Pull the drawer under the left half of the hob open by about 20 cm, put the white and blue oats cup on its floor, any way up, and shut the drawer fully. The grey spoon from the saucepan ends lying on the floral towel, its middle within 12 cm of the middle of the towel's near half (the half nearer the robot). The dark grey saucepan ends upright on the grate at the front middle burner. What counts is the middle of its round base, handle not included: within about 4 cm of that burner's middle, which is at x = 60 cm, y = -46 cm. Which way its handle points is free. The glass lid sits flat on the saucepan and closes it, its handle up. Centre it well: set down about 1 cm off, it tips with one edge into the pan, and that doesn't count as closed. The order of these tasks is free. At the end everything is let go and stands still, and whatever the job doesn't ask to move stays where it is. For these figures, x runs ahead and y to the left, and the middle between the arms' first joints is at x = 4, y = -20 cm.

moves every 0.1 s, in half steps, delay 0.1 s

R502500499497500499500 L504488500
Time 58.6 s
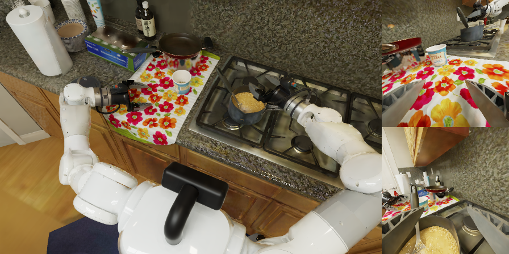C557 R565678423444511582583510555086e596629294 L454714434590530532527522406086e405693334

R504500498495502498500 L508474498
R505500497489502496500 L514452498500500500487
R509500496487502495500 L521436497500500500487e465474487
R508496498491502495500 L515452500503500501493e461468487
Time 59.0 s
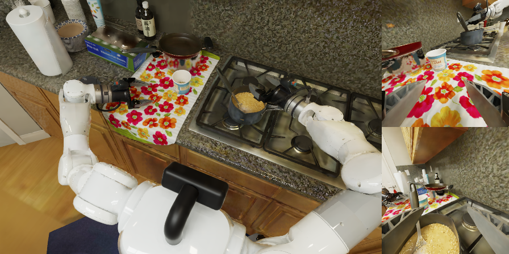C557 R566679423445519582584512553086e596626294 L458704434590529533527521406074e403691333

R505498497491502495492 L515464495501502506487
R505502497486502493492 L525450493500502504488
R507498497486502493495 L531436495503504503494
R508496498488502492494 L538442496503508507493e475456512
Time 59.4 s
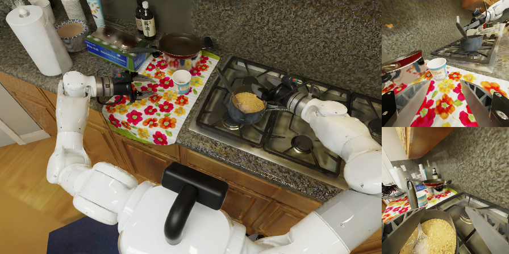C557 R568679422447527580585514551078e595622293 L462695433590531532526522406063e398686333

R507500497486504493495 L548448493504510514493e473442519
R507498497486504493500 L544456491504510518500
R507496497484502494494 L553462491506514517500
R510498498483504492494 L562470491506518522500
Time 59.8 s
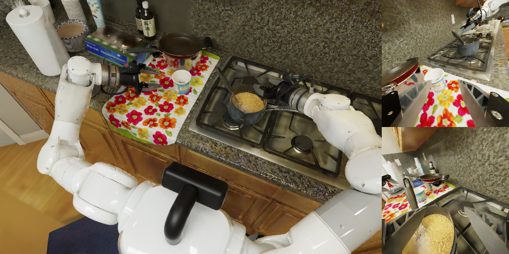C557 R569680421450539578587516547071e593618292 L472686432589539525516527405056e396677338

R509496500488502492500 L550478490504516518500e503452536
R508496498486502493495 L549478493505516520500e511452537
R510498498483504492495 L556482492505516524500
R506494499489502494500 L547480492506514517500
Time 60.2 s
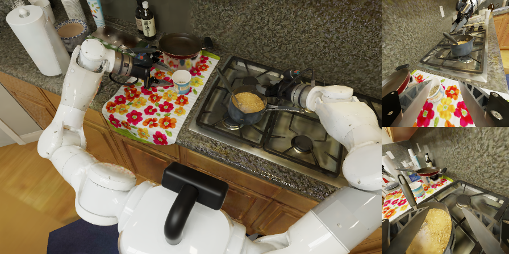C557 R571681420454550574589518543064e590615293 L483681430584552516500531405056e400669347

R508496498488502492495 L551480492505516515500
R511502495481504493495 L560480492503518521500
R506494499487502495500 L555478490503514516500e535460537
R507494501488502492495 L555480490503514516500e534454535
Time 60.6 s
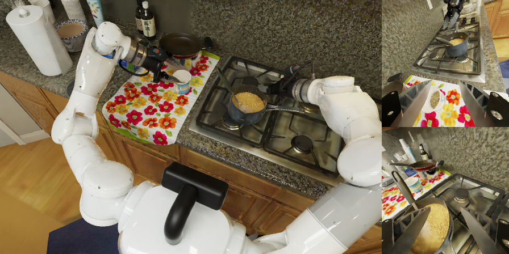C557 R573681419458560568590519539058e586612295 L495677428577563508484532407056e410662357

R512502497483504492495 L554482493504516522500
R506496499489502494500 L551482492505516515500
R506496499488502492494 L553484491504516518500
R509500496483504492495 L558482491504518522500
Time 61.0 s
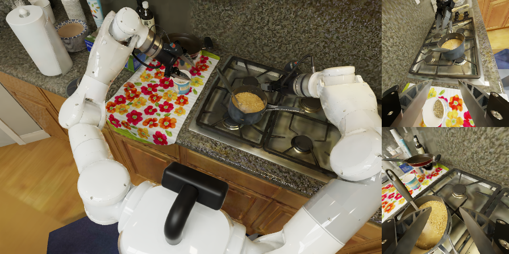C557 R575681418463569562592519534051e583611298 L505673427568573502469532410056e419650363

R507498501488502492500 L550478490506516517500
R509500500486502493494 L549484491504514518500
R509504496482502495494 L554482493503516521500
R508502498487502495500 L553480491504514518500
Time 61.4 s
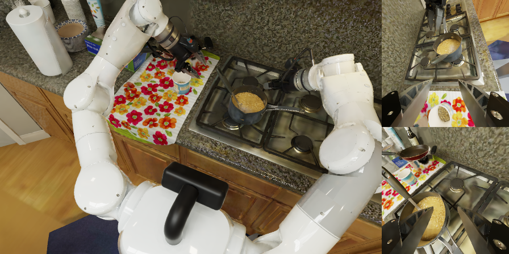C557 R577681417466577554593519531045e579611302 L516669425559581497455529416056e430635366

R507504501490502493500 L541488494505510515500
R504506498491502495500 L535490495504510514500
R502504499494500496500 L532488494503510512500e563440488
R504502498495500498500 L525492497503508512500
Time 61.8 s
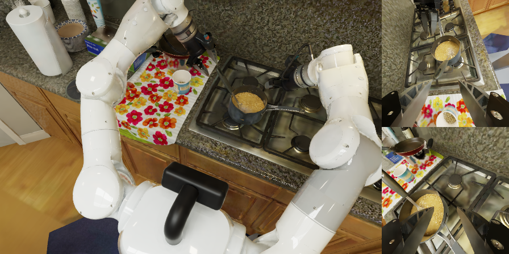C557 R578681417469581550594518529045e576612305 L523667423552585495447527420056e441624365

R504502498495502498500 L518496501502504510500
L514496498501502506500
R500504500497500499495 L511496499503502505500
R502504499497500497495 L511496499503504505500
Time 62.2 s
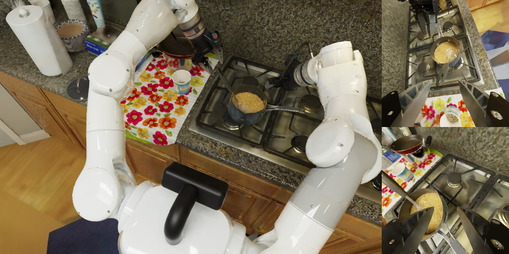C557 R579681417470582549594518528042e575613306 L526666423548588495444526421056e450617363

R502504499 L514494496501506506500e545472483
R502502499497500499500 L511496499501504506500
Re485504511 L505498502503502507500
Re487502510
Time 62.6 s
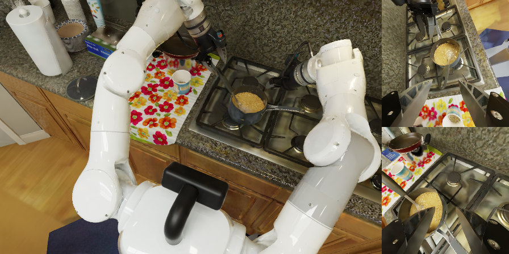C557 R579682417470582548594519527041e574614307 L528665423546589494442525423056e455614361

hold
hold
hold
hold
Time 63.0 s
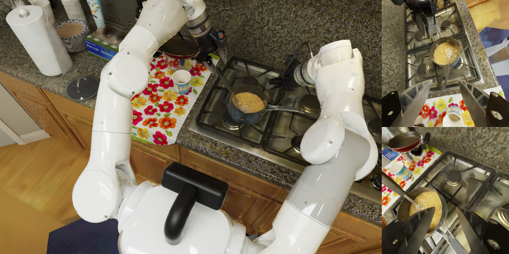C557 R579682417471583547595518527041e573613308 L528665423545589494441525423056e457613360

hold
hold
hold
hold
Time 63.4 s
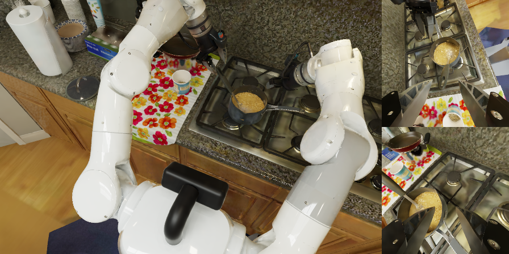C557 R579682417471583547595518527041e573613308 L528665423545589494441525423056e458613360

hold
R494510501 L504508500
R488518503 L507518501
R478540504 L512538503
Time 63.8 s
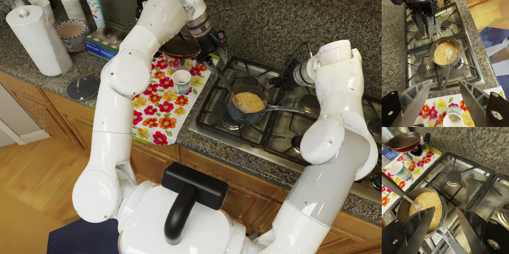C557 R578684418471583548595517527041e573614308 L529667423545589494441525423056e458614360

R468554508497498499500 L511554506497500499500
R472568502 L512562503
R483570501 L516560501
R494558496 L513544499
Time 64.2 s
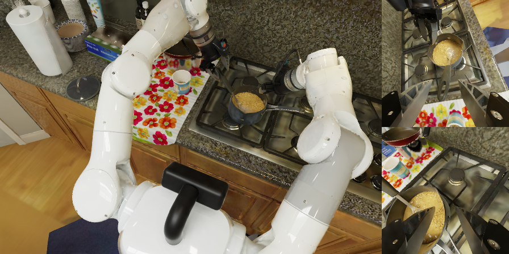C557 R574695419471583547594516528041e573616310 L533679423546589493441525423056e457616362

R497542495 L508532498
R501520497499502503460 L503516501501498502460
R501510497499502503460 L498508501501498502460
R501506497500500500475 L496500502500500500460
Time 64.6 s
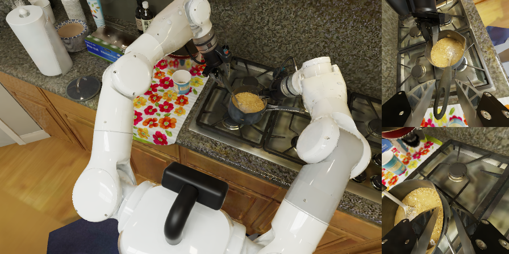C557 R574698419471583547594517528005e573617310 L534682423545589494441524423025e457617362

R501506497 L497498503500500500475
R498504496 L499500503500500500476
R498504496 L500500500500500500476
R500506496 L493488503
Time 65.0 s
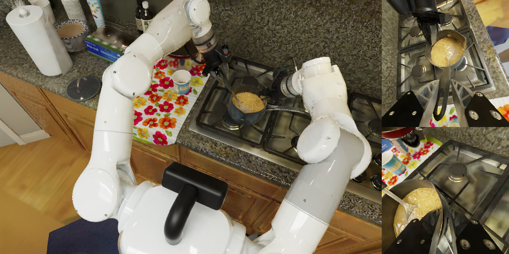C557 R574698419471583547594517528005e573617310 L534681423545589494441524423025e457617362

R501506497 L487476506
R501506497 L478456510499496498490
R500506496 L472440511498494496490
R498506496 L481450511500496496490
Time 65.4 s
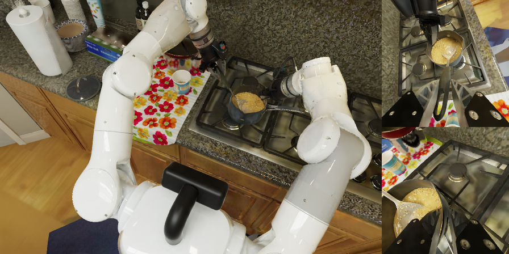C557 R574698419471583547594517528005e573617310 L528673425546589494443524421025e456616362

R498506496 L480452509493486490490
R500504496 L473444504486476484490
R500504496 L477454508492484488490
R498506496 L477460506492484488490
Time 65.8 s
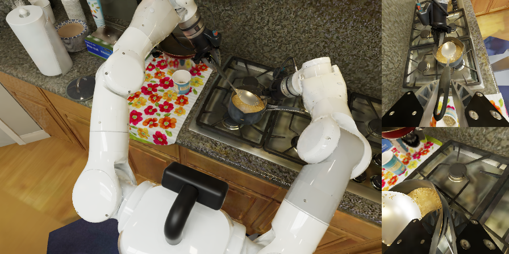C557 R574698419471583547594517528005e573617310 L524665426553585494454523414025e451614361

R498506496 L474458501486476484490
R500506496 L450456506486472480490
R500506496 L435468502486472480490
R498504496 L452484500492484488490
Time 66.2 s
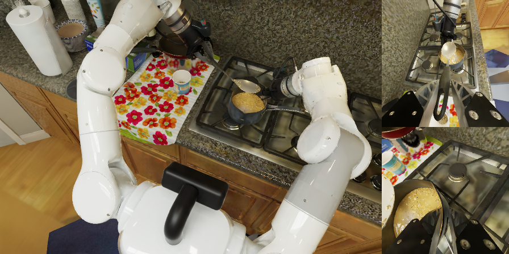C557 R574698419471583547594517528005e573617310 L516658426563578497473517405025e439612359

R498504496 L452502500496490491490
R500506496 L443516496496490491490
R500506496 L427518499495486489490
R498496496 L428518498496486491490
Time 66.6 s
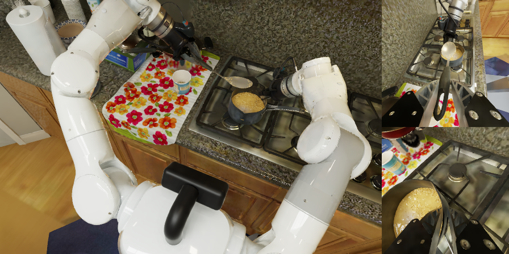C557 R574698419471583547594517528005e573617310 L503661426568573500483516403025e421613355

R498486496 L430520497496488491490
R499478498 L432520496495488489490
R501460502 L430520497495488489490
R503442503 L428520498496488491490
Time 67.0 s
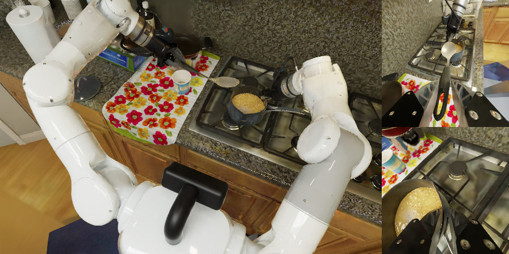C557 R574697417471585545595517528005e573615309 L489665425573569503492514401025e407619349

R505430506505502502496 L431520499498488490490
R522444494505506502496 L433520498497488488490
R539460480505508502496 L432522496495488489490
R549470473503508501496 L432522496496488491490
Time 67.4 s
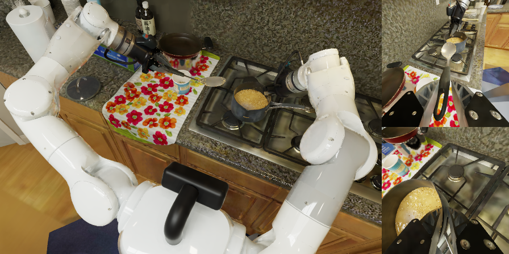C557 R578690414473585546595517525005e574612306 L477669425576565507500512401025e398625344

R550474470503508503496 L432520496496488491490
R549478468505508502496 L432520496495488489490
R553482467505510502496 L434520495495488489490
R552482469503510503496 L434520495495488489490
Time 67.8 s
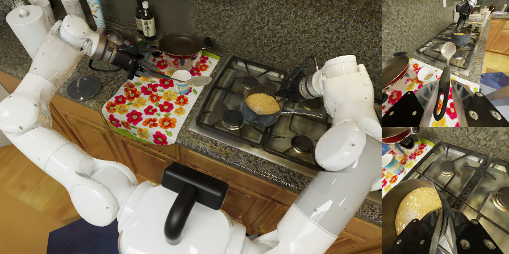C557 R589690406476585547597517519005e578608300 L463674424579560512508509401025e390635338

R552482469503510503496e514482469 L434520495497488488490
R550482470504508500496 L433520498497488488490
R549482468505508502496 L435522497495488489490
R549482468505510502496 L433520498496488491490
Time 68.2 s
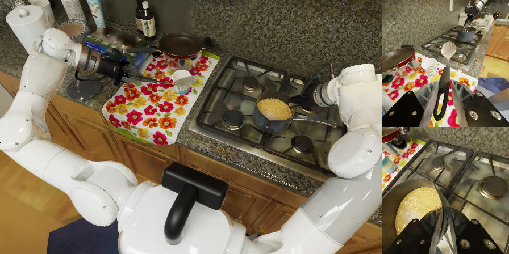C557 R600690398479585549598517513005e582605293 L448679423581555517518504402025e385647333

R551484468503510501496 L435518497498488490490
R552484469504508500496 L439526502498488490490
R550484470505508502496 L444536504498488490490
R549486468503510503496 L447542505498490492490
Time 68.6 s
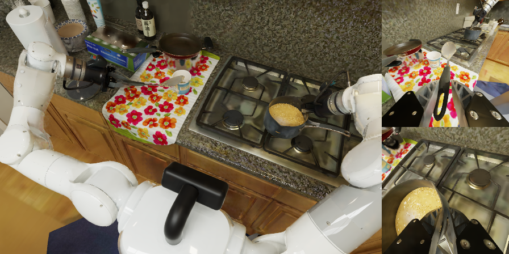C557 R610690391482585550598516507005e585604288 L437685423583552522525502403025e384654330

R547488469505508502496 L457550507499492494490e495502489
R547492469505508502496 L465560510497492495490e495492494
R546494470503508503496 L467558511499492498490
R526490486 L481534507
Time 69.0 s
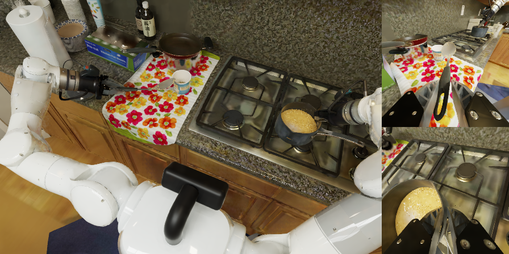C557 R620692383485585551599517501005e589604283 L429696425583549527530501405025e383655329

R523488492505502502496 L487528506499496498490
R524488491507502501496 L488530508
R531494486504504500496 L487536506498496501490
R524494491 L490528507
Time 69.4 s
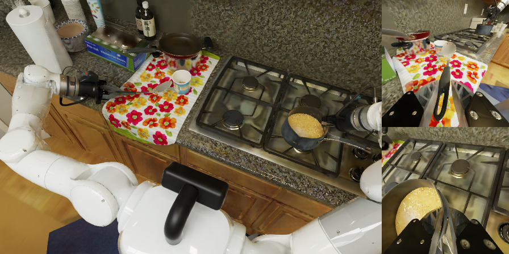C557 R625693379486585551599517500005e591605281 L426702426583548529533500405025e384654330

R516490497505502502496 L494520505500498500490e501482506
R512490501 L493514503
R509490500 L495508503500498500490
R509490500503502501496 L495508504
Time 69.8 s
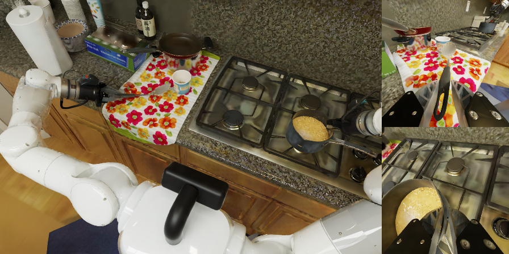C557 R628694377486584552599517499005e592606280 L425705427582548530534500406025e384652331

R511490499 L495514504
R511492499 L495514504
R509492500 L495512503500498500490
R504490505 L496506502e499502498
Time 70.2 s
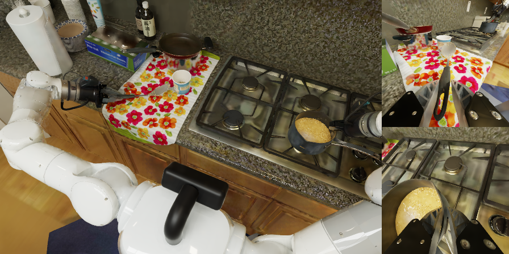C557 R630694375487585551599517498005e592606279 L424708427582548530535500406025e385650332

R501488506
R499488507
R499488507
R497488508
R497486508
R498486510
R498486510
R498488510
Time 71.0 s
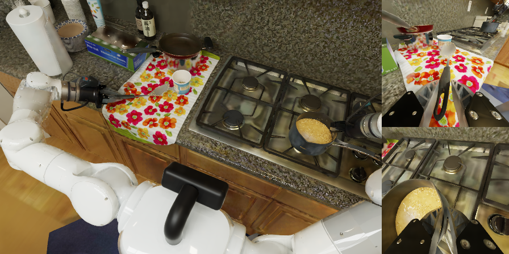C557 R631694375487585551599517498005e593607279 L424708427582548531535500406025e385650332

R497488508
R497488508
R497488508
R497488508
R496492511 L500510500
R496498511 L500520500
R497506508 L498534496
R500512504 L499538498
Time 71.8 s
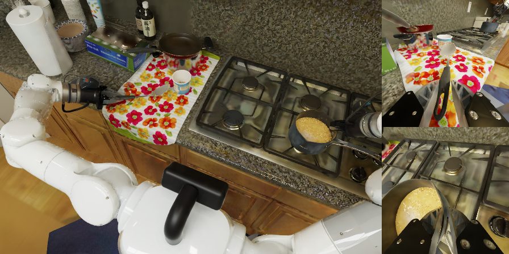C557 R631695376486584552599517498005e593607279 L424711427583546531535500406025e386648335

R496514506 L498540496
R494514507 L497542497
R496512506 L497536499
R498512505 L502528499
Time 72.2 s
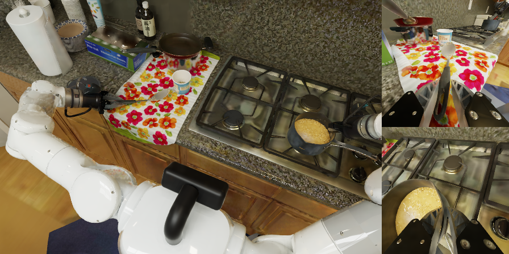C557 R631698377486584552598517498005e593608280 L424719428583546532536500407024e389646339

R498506505503502501531 L500518496497502503522
R498500505502502499531 L500510496499502503522
R501506497497500499521 L499504498499500503518
R501510493 L499504498
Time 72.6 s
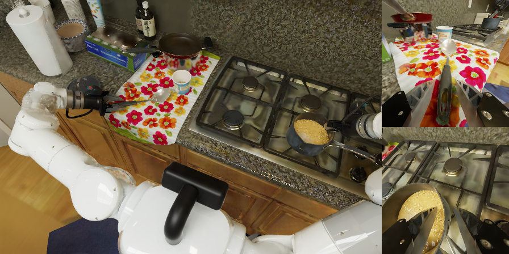C557 R630697378486583554598518498034e594608280 L424720427582548531535501406045e390646341

R501512493 L499502498
R501514493 L498506496
R501514493 L498504496
R498504492 L488496492
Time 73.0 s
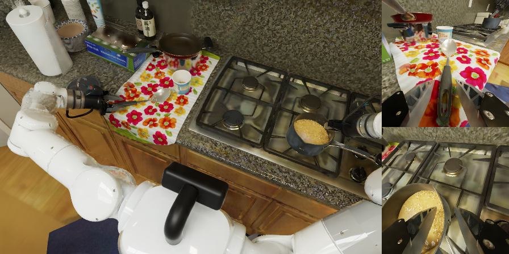C557 R630696378486583554598518498034e593608280 L424720427582548531535501406045e389646339

R498496492 L478486490
R500478491 L461470483
R502466490 L451458474
R502454490 L470468454502496495500
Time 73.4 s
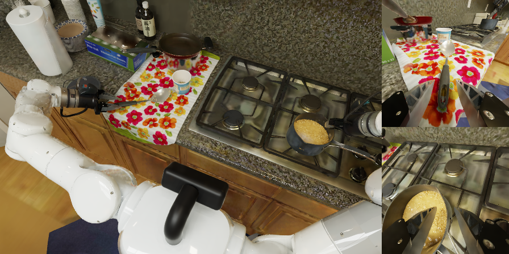C557 R630691378486583554598518498034e592606279 L418714424582549530534500406045e386650333

R501452488499500498500 L498484439504494489500
R501458488 L504482437508492490500e465590373
R496472473503498497500 L505488434509488491500e478558380
R491480458506494495500 L517502433505490491500
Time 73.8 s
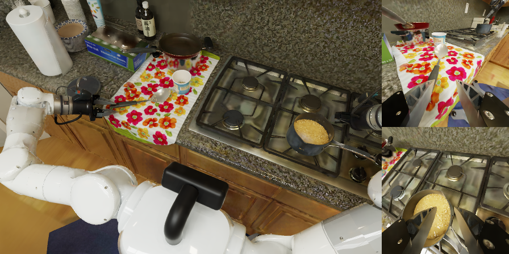C557 R629681376486582555599517500034e591602274 L420712412583543535538501408045e380663314

R490486450508494494500 L524512432503494492500
R488494446510494493500 L526516437503494492500
R484504441511492495500 L531518437501494493500e501508422
R484510441509492496500 L531520439501496493500e503498430
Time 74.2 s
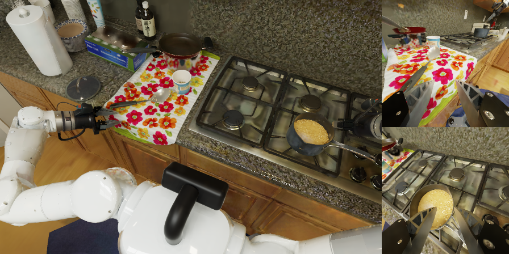C557 R626679366486578561599512507034e590598260 L426714400584537539542501409045e379669296

R482510442511492495500 L534526445502498495506
R482510442511492495500 L539534447500498496506
R482510442510492498500 L540536448499498494500
R483512444512492497500 L541538455501500493507
